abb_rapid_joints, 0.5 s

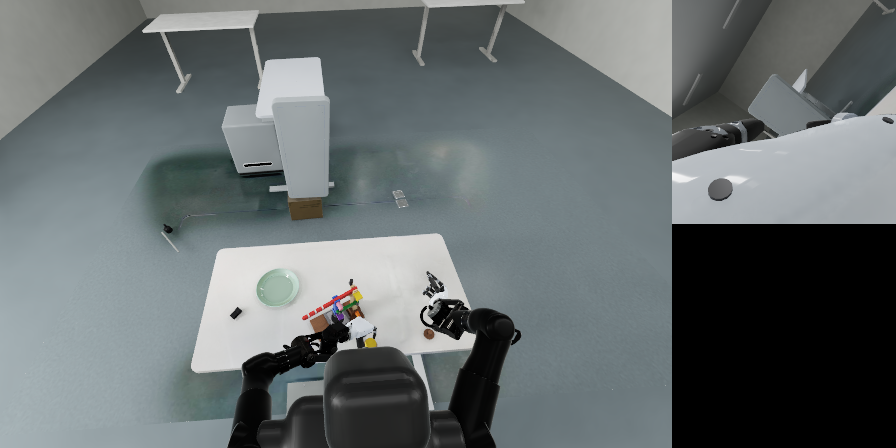R joints 103 -32 -61 89 106 -9 35, 539 -353 211, 99 5 14, 14 -58 -80, 31, tips -27 116 186, -32 170 207, -38 125 157, -59 130 148, -79 136 140. L joints -49 0 -16 -73 101 -16 18, 332 -96 57, -36 -39 -85, 79 -62 -5, 43, tips 9 109 197, 11 185 203, 23 127 151, 45 133 146, 66 138 140. Camera -45 34 1238, 65 -2 -76, -5 -100 -2
T_ROB_R: MoveAbsJ [102.9,-32.1,-61.2,89.3,105.9,-8.8,35.4], vmax, fine, tool0;
T_ROB_R: g_MoveTo 30.6;
T_ROB_R: Set_thumb [-26.6,115.7,186.0];
T_ROB_R: Set_index [-32.0,170.1,206.6];
T_ROB_R: Set_middle [-38.2,124.8,157.0];
T_ROB_R: Set_ring [-58.6,130.3,148.2];
T_ROB_R: Set_little [-78.9,136.4,140.3];
T_ROB_L: MoveAbsJ [-49.3,-0.4,-15.5,-73.1,101.2,-16.1,18.4], vmax, fine, tool0;
T_ROB_L: g_MoveTo 43.0;
T_ROB_L: Set_thumb [9.3,108.8,196.8];
T_ROB_L: Set_index [10.8,185.3,202.9];
T_ROB_L: Set_middle [22.9,127.2,150.8];
T_ROB_L: Set_ring [44.6,132.9,145.6];
T_ROB_L: Set_little [65.9,137.6,140.2];

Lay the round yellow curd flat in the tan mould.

T_ROB_R: g_MoveTo 34.1;
T_ROB_R: Set_thumb [-26.5,115.9,185.9];
T_ROB_R: Set_index [-32.1,169.6,206.5];
T_ROB_L: MoveAbsJ [-50.4,-0.6,-12.6,-71.8,99.5,-13.5,17.9], vmax, fine, tool0;
T_ROB_L: g_MoveTo 0.4;
T_ROB_L: Set_thumb [9.3,108.6,196.8];
T_ROB_L: Set_index [10.8,185.4,202.9];
